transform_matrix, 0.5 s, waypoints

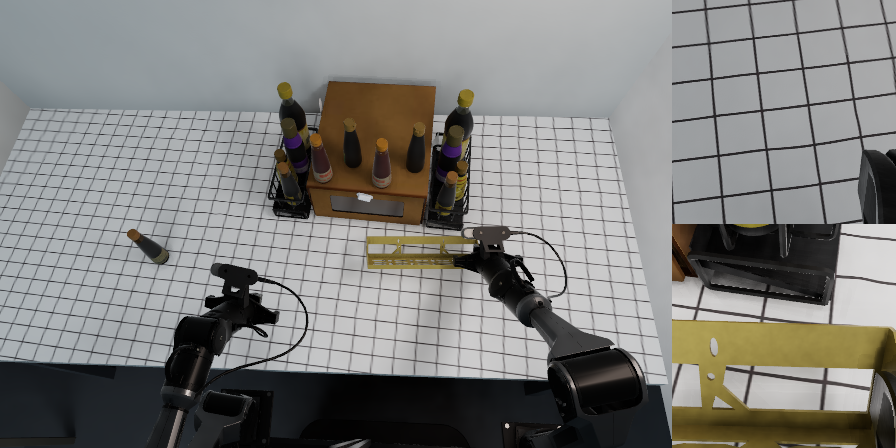R 402 -195 72, 67 12 -73, 10 -99 -6, 2. L 214 273 179, 52 -8 -85, -15 -99 0, 0. Camera -6 2 1029, 42 13 -90, 11 -99 -10
right matrix: 0.736 0.103 0.670 0.402 0.033 -0.993 0.115 -0.195 0.677 -0.062 -0.734 0.072; gripper: 0.002
left matrix: 0.842 -0.147 0.519 0.214 -0.126 -0.989 -0.077 0.273 0.525 0.000 -0.851 0.179; gripper: 0.000

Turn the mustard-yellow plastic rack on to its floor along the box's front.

right matrix: 0.424 0.038 0.905 0.429 -0.014 -0.999 0.049 -0.085 0.905 -0.034 -0.423 0.079; gripper: 0.000
left matrix: 0.842 -0.147 0.519 0.214 -0.125 -0.989 -0.077 0.273 0.525 0.000 -0.851 0.179
